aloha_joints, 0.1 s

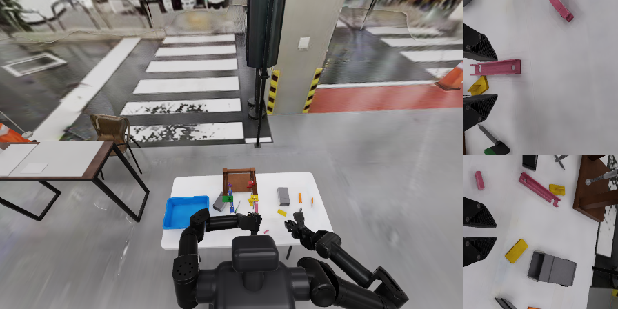R joints 38 -64 -10 -136 -71 35 -26, 364 -286 160, 65 17 -74, 25 -97 0, 12. L joints -62 12 -98 -85 -65 -7 -68, 449 -82 75, 50 -7 -87, 14 99 0, 43. Camera -84 47 1376, 65 1 -76, -2 -100 -3
[-1.080, 0.209, -1.710, -1.489, -1.135, -0.122, -1.184, 0.41, 0.658, -1.121, -0.178, -2.369, -1.244, 0.619, -0.455, 0.11]

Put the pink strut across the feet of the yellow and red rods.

[-1.051, 0.173, -1.679, -1.427, -1.160, -0.156, -1.175, 0.43, 0.658, -1.121, -0.178, -2.369, -1.244, 0.619, -0.455, 0.12]
